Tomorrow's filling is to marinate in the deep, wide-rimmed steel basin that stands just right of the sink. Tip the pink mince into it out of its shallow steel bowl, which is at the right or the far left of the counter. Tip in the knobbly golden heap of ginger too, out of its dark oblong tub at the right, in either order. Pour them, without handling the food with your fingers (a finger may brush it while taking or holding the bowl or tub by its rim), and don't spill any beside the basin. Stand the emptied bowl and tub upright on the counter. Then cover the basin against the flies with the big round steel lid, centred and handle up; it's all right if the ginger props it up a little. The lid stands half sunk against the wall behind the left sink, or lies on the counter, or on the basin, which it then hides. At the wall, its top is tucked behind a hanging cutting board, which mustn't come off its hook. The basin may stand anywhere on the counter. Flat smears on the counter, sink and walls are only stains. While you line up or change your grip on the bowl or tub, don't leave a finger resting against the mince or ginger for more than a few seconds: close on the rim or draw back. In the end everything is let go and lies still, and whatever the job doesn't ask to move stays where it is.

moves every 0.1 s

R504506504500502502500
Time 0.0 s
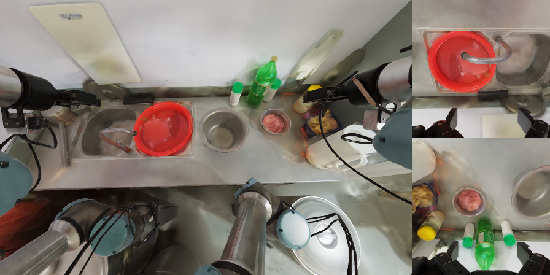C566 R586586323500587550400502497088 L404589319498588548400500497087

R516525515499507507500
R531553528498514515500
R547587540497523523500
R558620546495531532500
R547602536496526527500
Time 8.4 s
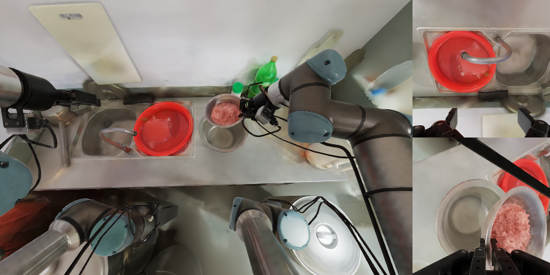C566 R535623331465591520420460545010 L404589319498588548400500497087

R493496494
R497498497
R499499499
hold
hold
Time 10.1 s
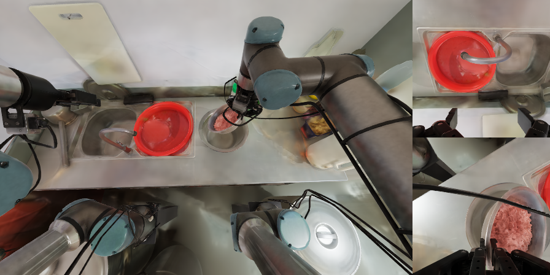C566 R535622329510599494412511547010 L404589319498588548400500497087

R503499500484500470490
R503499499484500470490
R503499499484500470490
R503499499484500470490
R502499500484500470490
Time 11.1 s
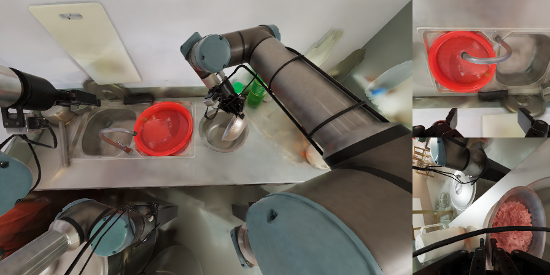C566 R535621329562570466438571533010 L404589319498588548400500497087

R498499502490500481490
R497499502491500482490
R498499502492500484490
R498500502492500485490
R498500502492500485490
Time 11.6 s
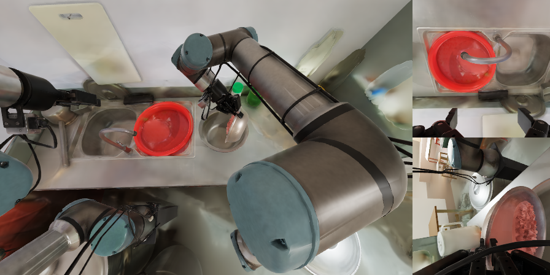C566 R535621329574555460452584526010 L404589319498588548400500497087

R498500502492500485490
R497499502492500485490
R498500502494499488490
R498500502494499488490
R498500502493499488490
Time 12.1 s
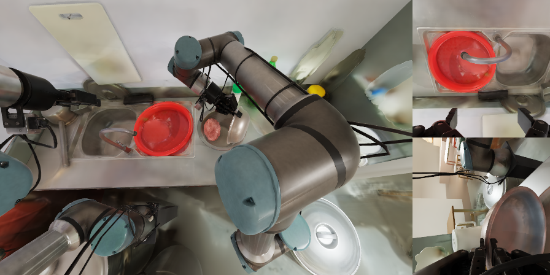C566 R534621330580541457464591520010 L404589319498588548400500497087

R498500502493500487490
R498499502492500486490
R498500502494500489490
R499500502495500492490
R499500501497500495490
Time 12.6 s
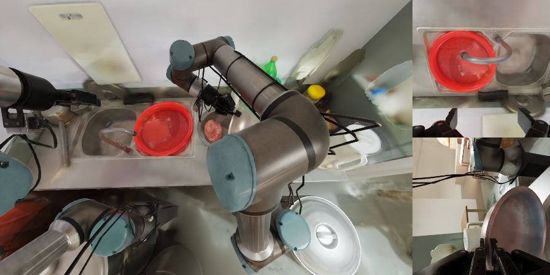C566 R533620330584529454475596514010 L404589319498588548400500497087

R500501501498500497490
hold
hold
hold
hold
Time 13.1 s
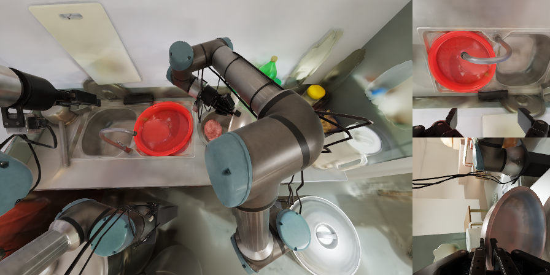C566 R533620330585526454477596513010 L404589319498588548400500497087

hold
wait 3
R500499500504500508490
R499497500508500515490
R499496500512500522490
R499494500515500526490
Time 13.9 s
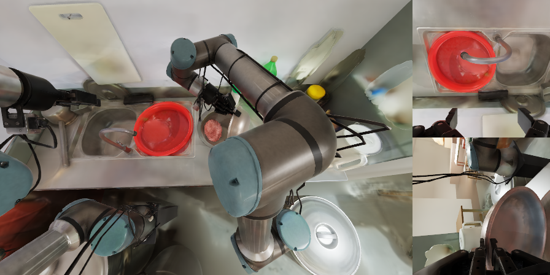C566 R533620330582537456468593517010 L404589319498588548400500497087

R499494500516500529490
R499494500517500530490
R499494501517500530490
R499494501517500530490
R498493501517499530490
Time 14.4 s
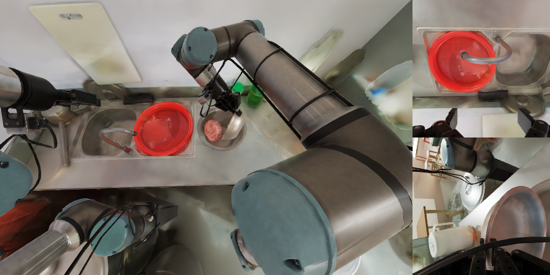C566 R533619330565567464442575532010 L404589319498588548400500497087

R498493501517499530490
R498493501517499530490
R498493501517500530490
R498493502517500531490
R497493502517500531490
